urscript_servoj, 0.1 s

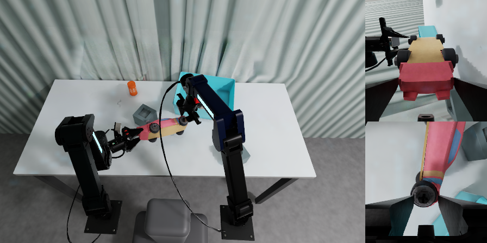R joints 23 131 115 -69 -11 80, 415 -37 175, 1 20 -98, 83 54 12, 38. L joints 12 122 21 82 64 -63, 332 161 142, 59 -80 -14, 4 21 -98, 90. Camera -142 -32 1003, 54 0 -84, 4 -100 2
servoj([0.4089, 2.2859, 2.0151, -1.2066, -0.1895, 1.4040]) # right
rq_move(155) # right
servoj([0.2063, 2.1358, 0.3680, 1.4236, 1.1174, -1.1006]) # left
rq_move(17) # left

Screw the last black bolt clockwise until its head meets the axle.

servoj([0.4075, 2.2878, 2.0271, -1.2232, -0.1865, 1.3998]) # right
rq_move(153) # right
rq_move(116) # left
